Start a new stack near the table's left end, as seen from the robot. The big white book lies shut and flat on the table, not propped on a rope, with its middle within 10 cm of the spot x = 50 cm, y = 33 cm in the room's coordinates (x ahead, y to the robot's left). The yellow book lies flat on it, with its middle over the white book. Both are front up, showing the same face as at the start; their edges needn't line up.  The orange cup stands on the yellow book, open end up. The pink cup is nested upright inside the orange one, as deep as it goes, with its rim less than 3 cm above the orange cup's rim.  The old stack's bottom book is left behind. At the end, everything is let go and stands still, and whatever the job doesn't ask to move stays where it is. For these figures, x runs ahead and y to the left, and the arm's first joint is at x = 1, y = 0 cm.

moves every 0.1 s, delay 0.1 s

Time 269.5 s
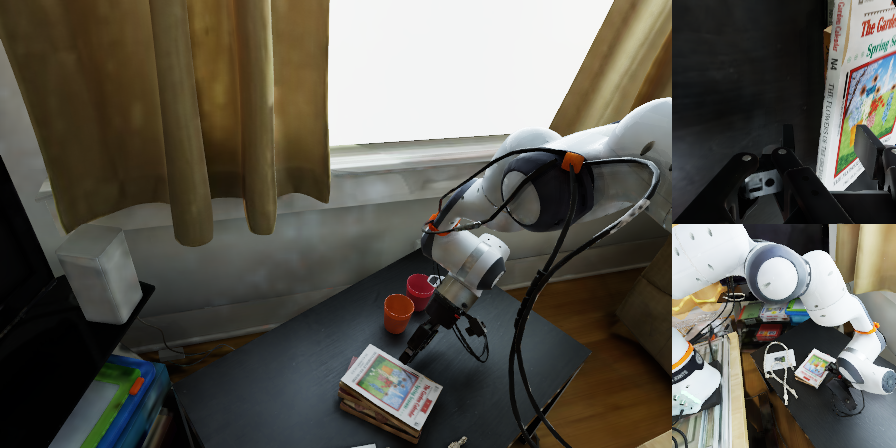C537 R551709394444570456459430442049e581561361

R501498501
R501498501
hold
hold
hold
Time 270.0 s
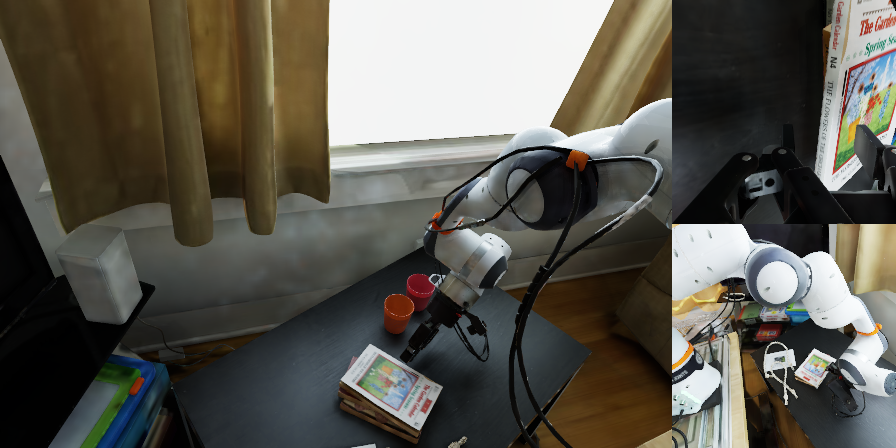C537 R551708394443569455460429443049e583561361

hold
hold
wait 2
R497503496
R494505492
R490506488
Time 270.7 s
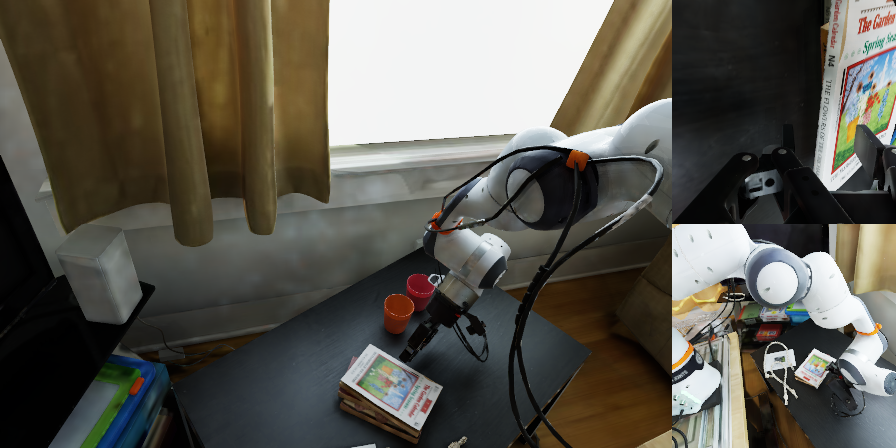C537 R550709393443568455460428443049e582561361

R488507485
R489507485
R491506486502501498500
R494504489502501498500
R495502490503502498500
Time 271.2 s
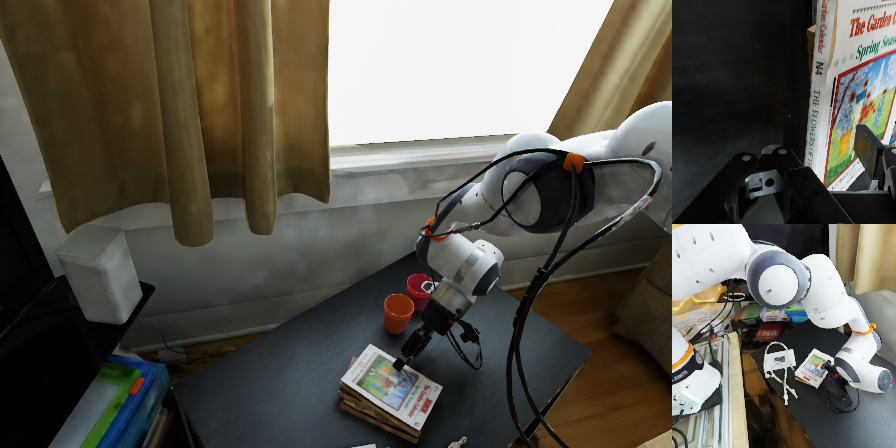C537 R546711389443567453461427444049e581562361

R497500494503502498500
R499499497503502498500
R500497499503502499500
R500497500503502499500
R500497500503502499500
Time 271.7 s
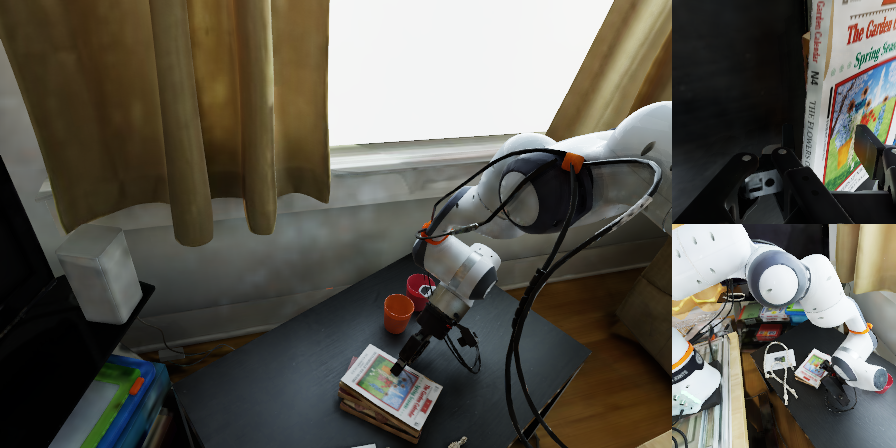C537 R545712387444568452461427444049e580562360

R500497500503502499500
R500496499
R500495498
R501496498
R501497499
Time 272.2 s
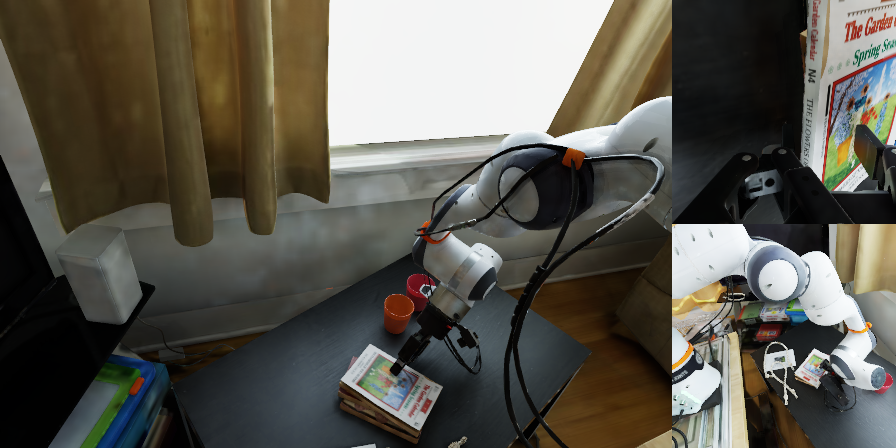C537 R545711387443569455459429443049e579560360

hold
hold
R501502501
R501502501
R501502501
R501502501500500500460
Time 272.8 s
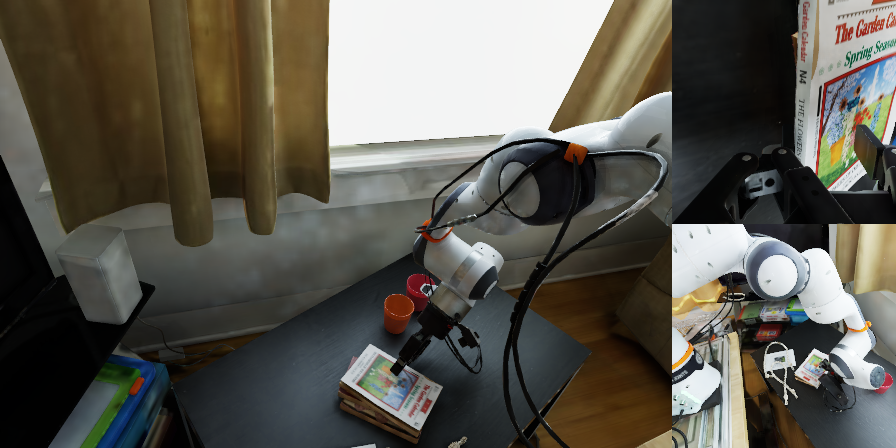C537 R545710387443569455459429442049e579559360

R501502501500500500460
R501502501500500500460
R500502500500500500464
R499502500500500500469
R499502500500500500469
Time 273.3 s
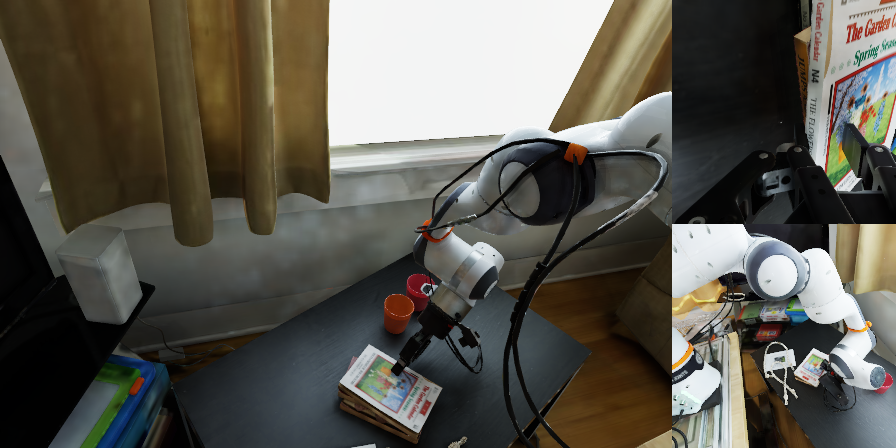C537 R545710387444569455459429442032e579558360

R499502500500500500469
R499502500
R499502500
R499502500
R499502500
R500493501
R500484502
R499471500
R497458497
R494449491500499500470
R492445484499499500473
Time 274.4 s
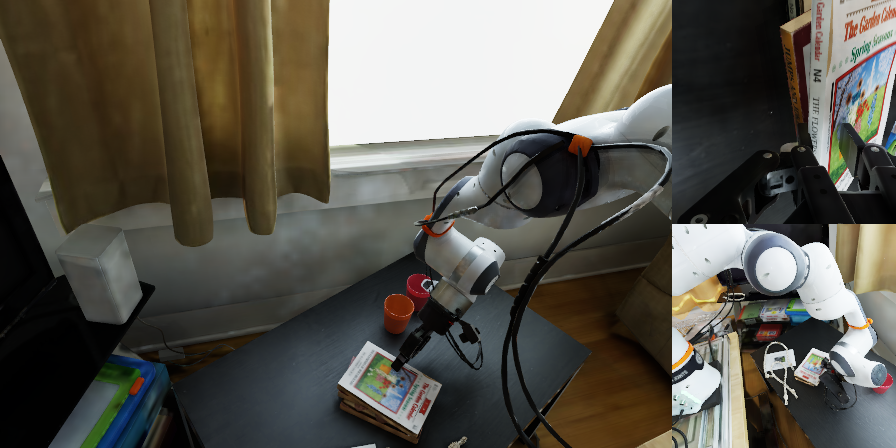C537 R544704388443569456459429442024e578553360

R490443479499499500477
R490443475499500499480
R479445479500502499483
R469448484502505498485
R447462489503509497487
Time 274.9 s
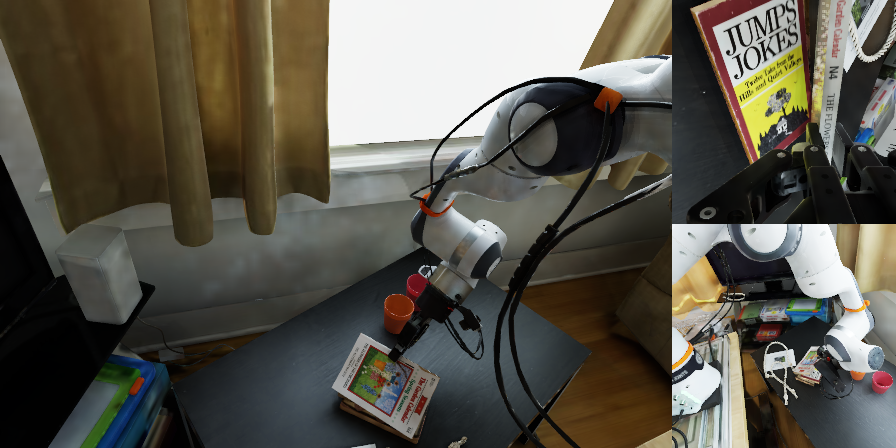C537 R538689383443569456459429442012e574539357

R430474489503511496488
R422483487502512495488
R422488487501512495488
R430490490501512496490
R436490495501512497490
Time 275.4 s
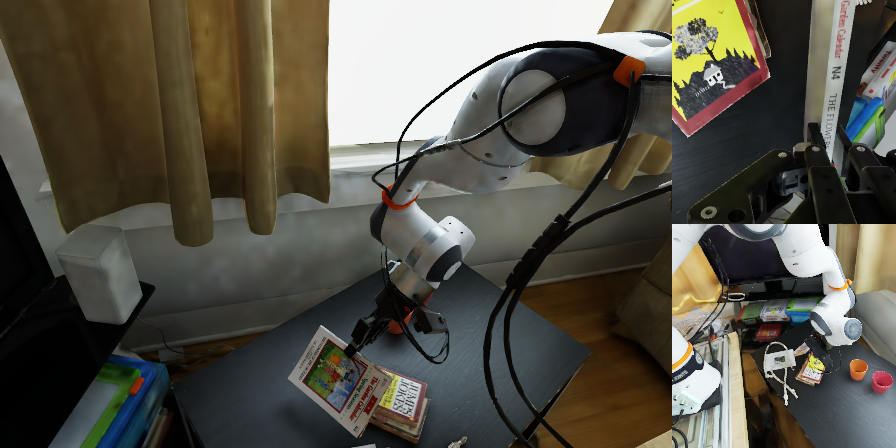C537 R510686379441574467449434445012e565532351

R444493501501511497490
R448496504501510498490
R459506506501508499490
R467516505500507499490
R479523506500505499490
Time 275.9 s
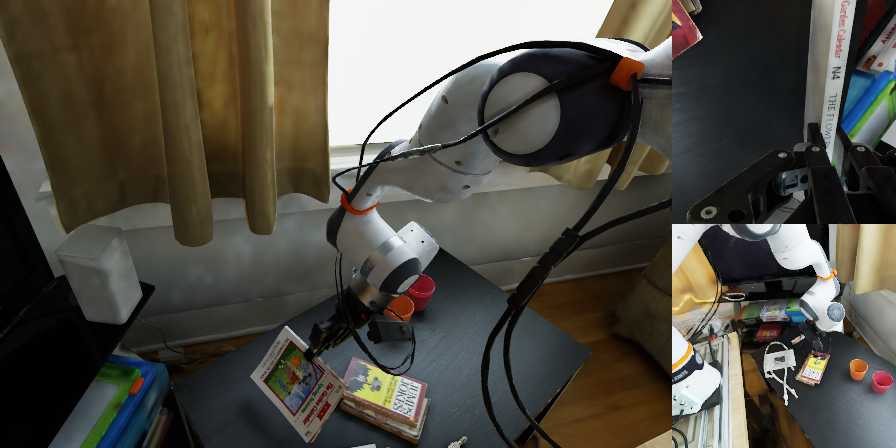C537 R493687378441576475442437448012e557534347

R486525506499504500490
R490520507499503500490
R491514508499503501490
R491506508499503501490
R491500508
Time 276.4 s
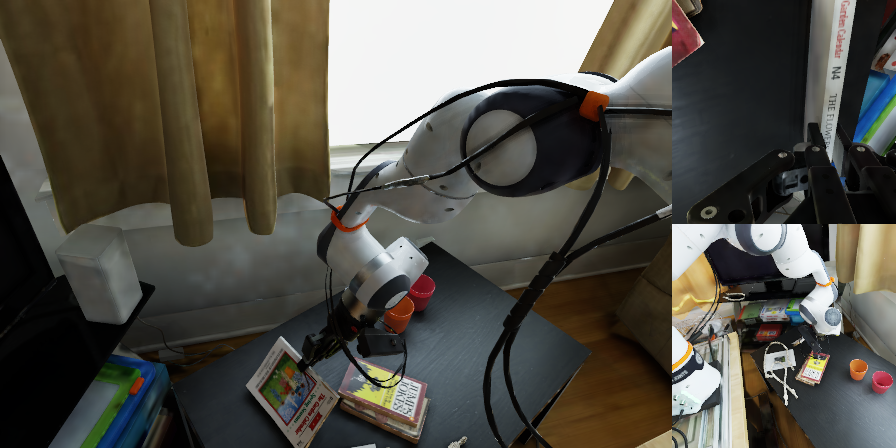C537 R491695378441577475441438449012e555541347

R492497507
R493497506
R494497505
R494497505
R496497503
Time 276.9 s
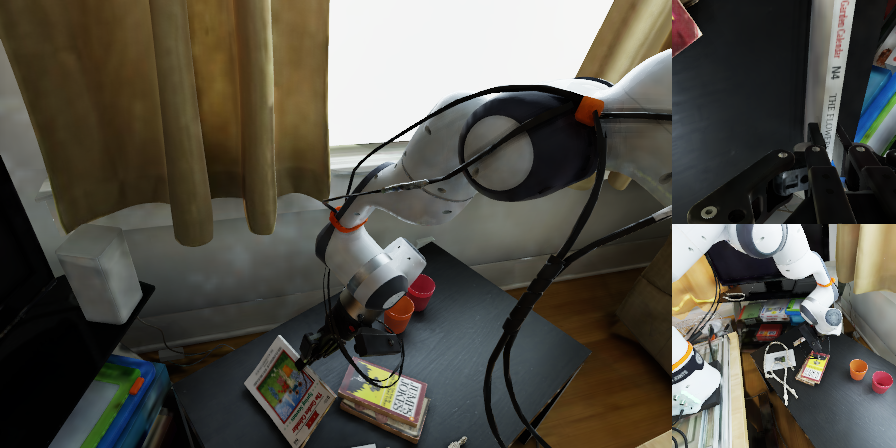C537 R490695379440576476440437450012e555543348

R498498502
hold
hold
R502500500
hold
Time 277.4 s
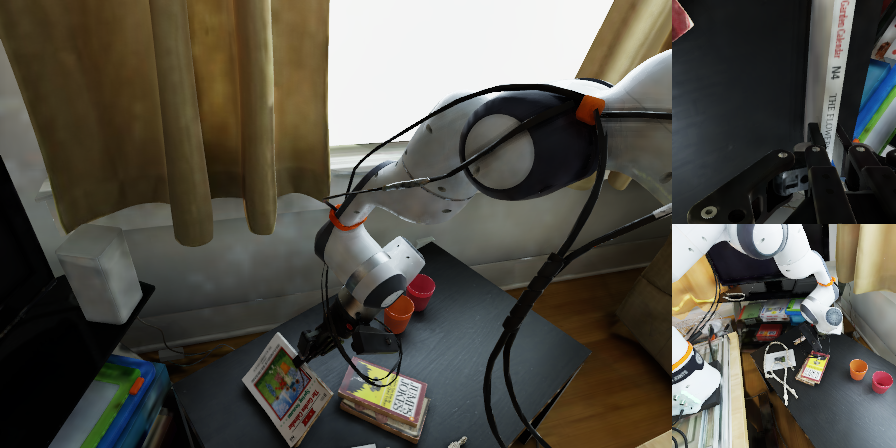C537 R489694380439576477440437452012e556543348

R501500498
R501500498
R501500498
hold
hold
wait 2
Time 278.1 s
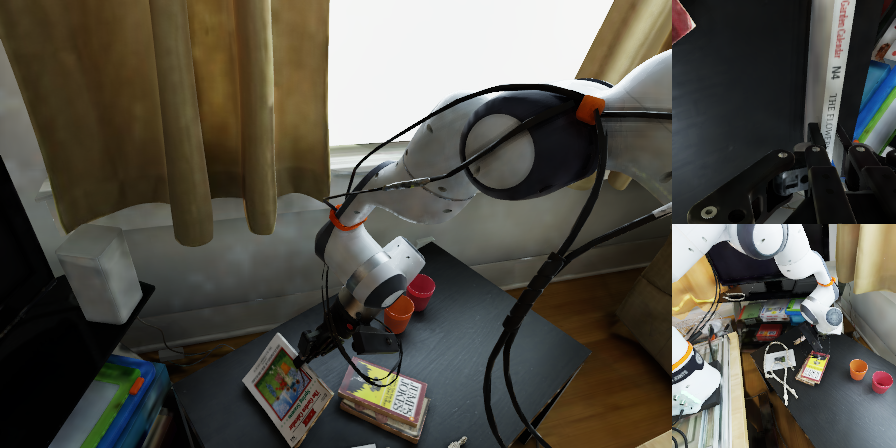C537 R489694380440576476440437451012e556543348

R500508498500500500514
R499516498500500500510
R497525497500500500510
R495532498
R494537498501500500517
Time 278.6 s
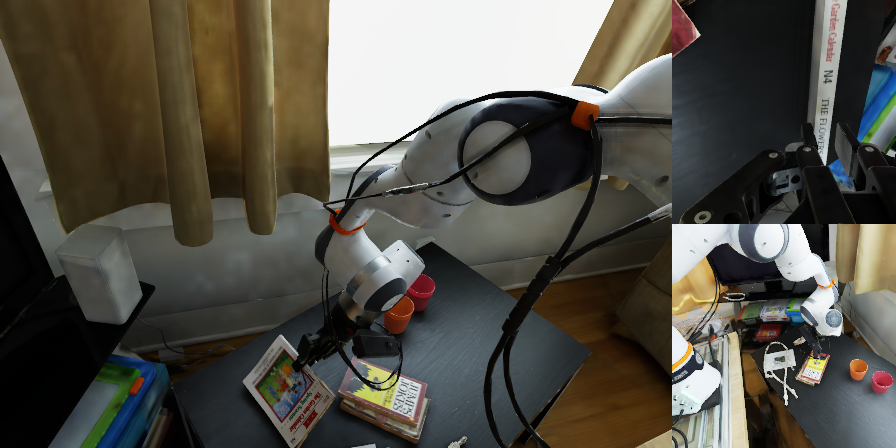C537 R489698379440576475440437452022e556547348

R493540499502500500517
R493538500502499500515
R493535501502499500506
R493528502
R493522502
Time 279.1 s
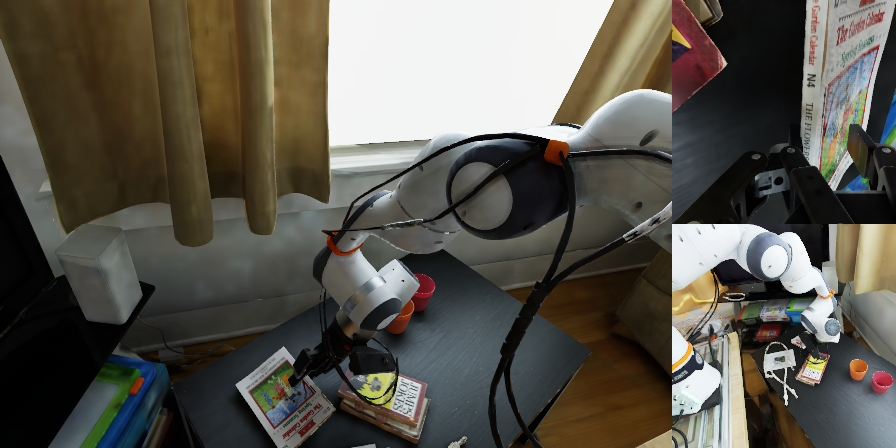C537 R489710377440576475440436452039e556557348

R494514502
R494509502
R495505501
R496504501
R497504500
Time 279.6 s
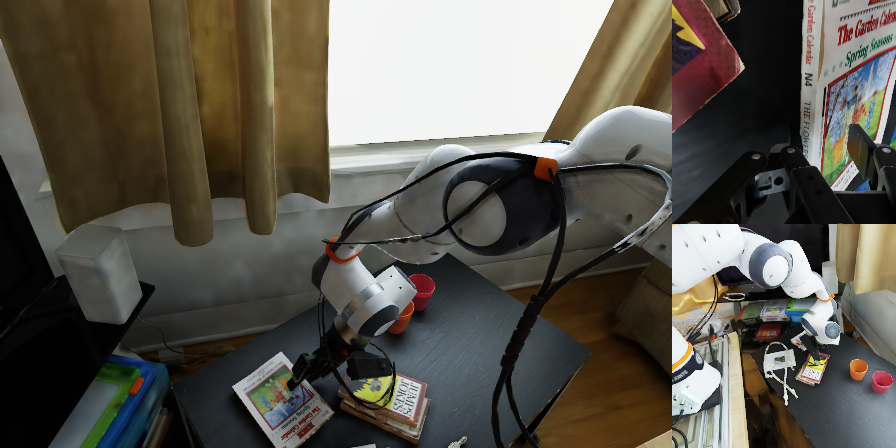C537 R487712378439575476440436452039e555561348

R498504500
R498504499
R499503499
R500502500
R502501501
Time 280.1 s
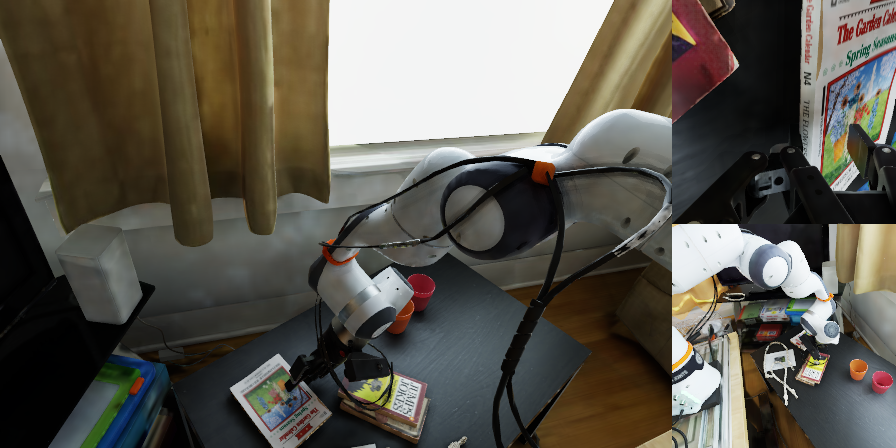C537 R486713377440576476440437451039e555561347

R502500502
R502500502
hold
hold
hold
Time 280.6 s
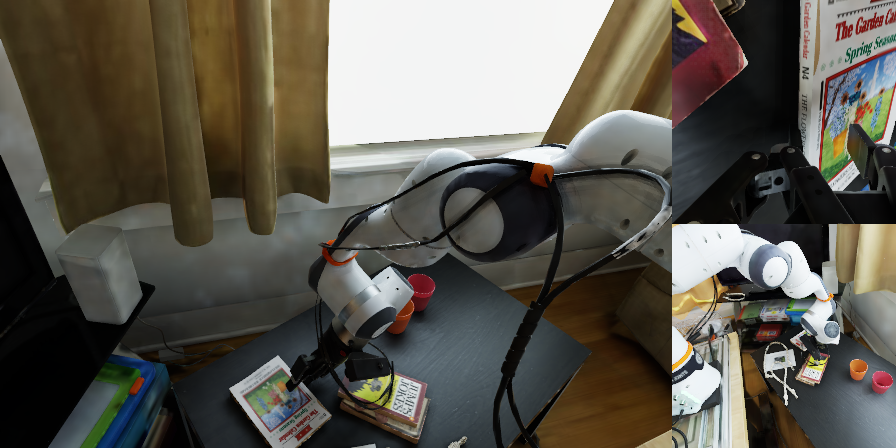C537 R487714378440577476440438450039e555562347

hold
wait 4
R505498504
R509498508
R514493511
R516488513
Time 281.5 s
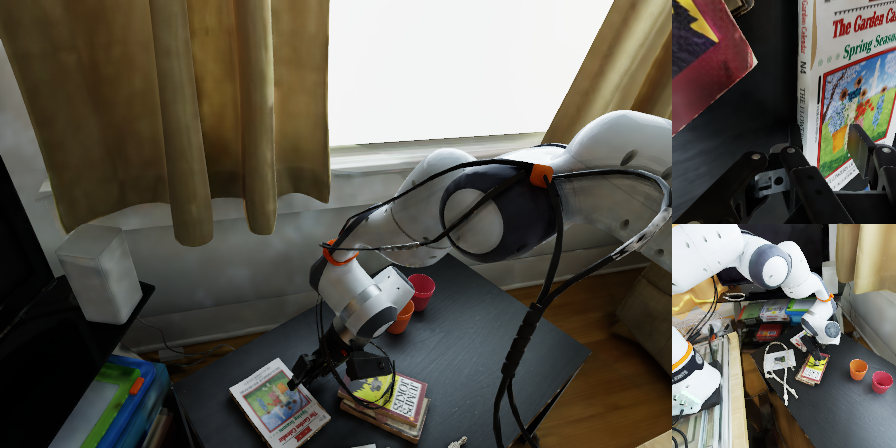C537 R489714380441577477439438450039e555561347

R517470514
R518453514
R530440510497496502500
R542434505496492503500
R565447502493485504500
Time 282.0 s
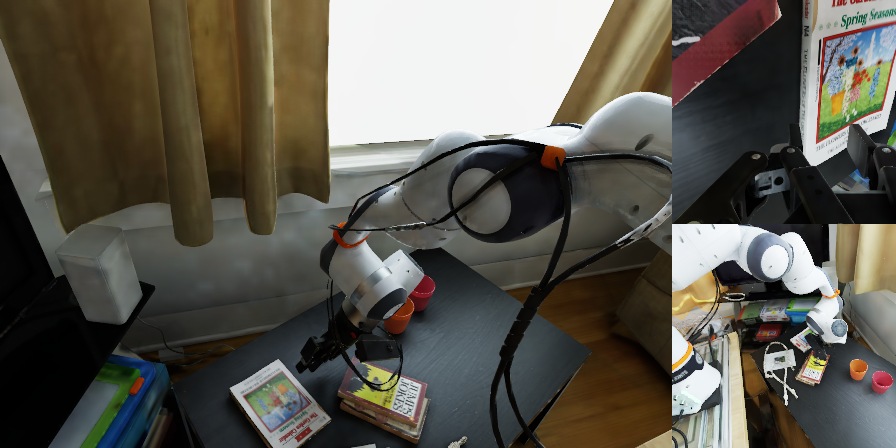C537 R494704387440576476441438449039e559554350

R584463501492480505500
R595478500491478506500
R596487501491477507500
R588491501492478507500
R578494504493478508500
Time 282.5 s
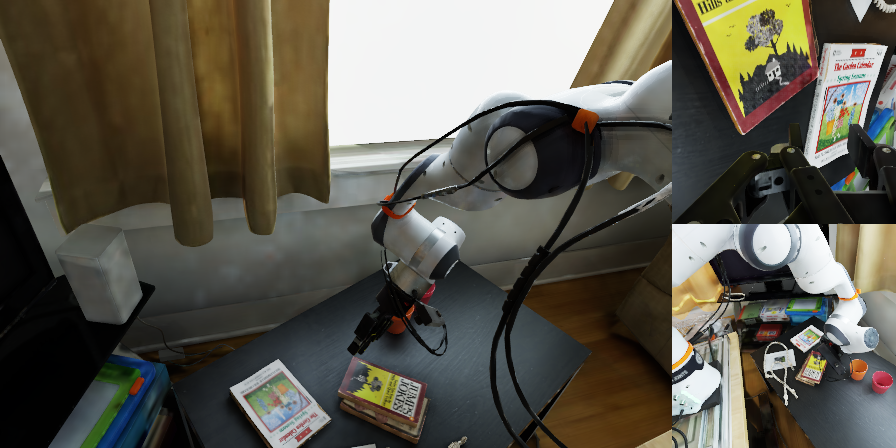C537 R527695390446570453457429444039e571548357

R564501506495480507500
R554508506495481507500
R532524501497487506500
R514537497499492505500
R502544493500495505500
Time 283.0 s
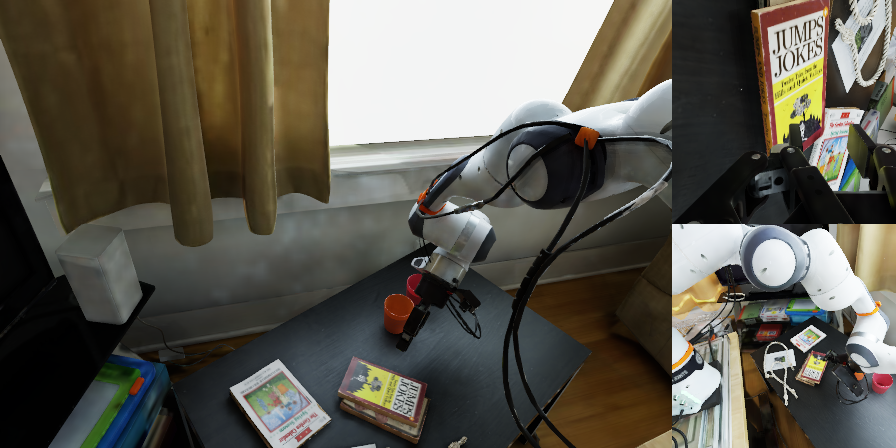C537 R547697391453564440470424442039e581556361

R496544491500496504500
R494537494501497504500
R494530497501498504500
R495522501501498504500
R496516502502499504500
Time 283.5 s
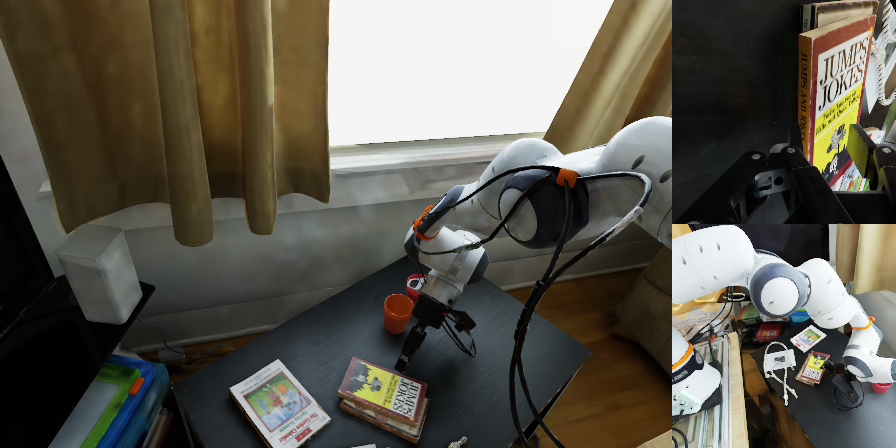C537 R546710387454564438472423442039e582568360

R497509503501499504500
R498505503501500504500
R498502504501500504500
R498500503501500504500
R498499503500500504500
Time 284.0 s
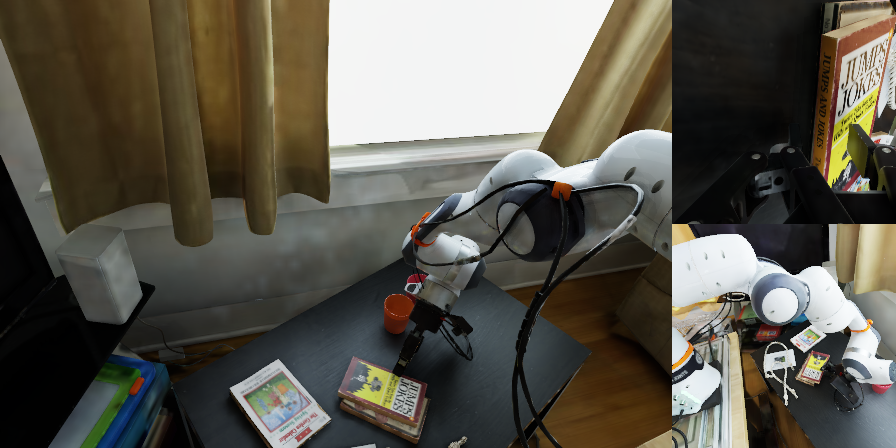C537 R546713387454564438473424441039e582572359

R499499502500500503500
R499500502500501503500
hold
hold
hold
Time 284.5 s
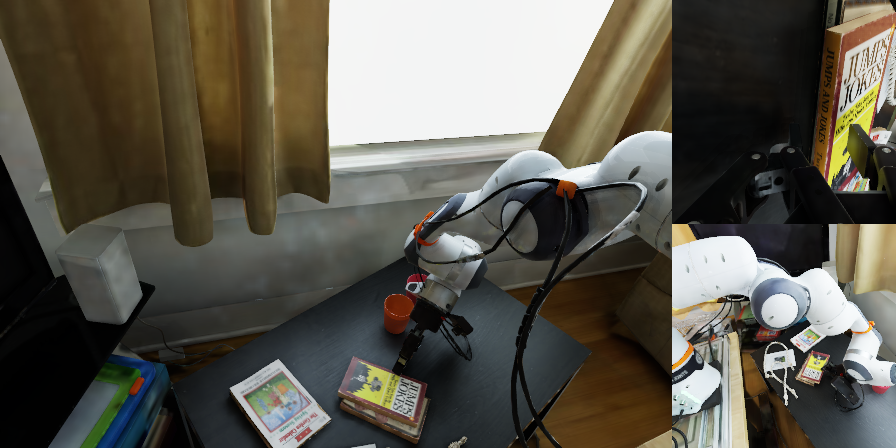C537 R546712388452563439474423442039e584573359

hold
hold
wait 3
R499501494500499500500
R497503490500498500500
R495503487
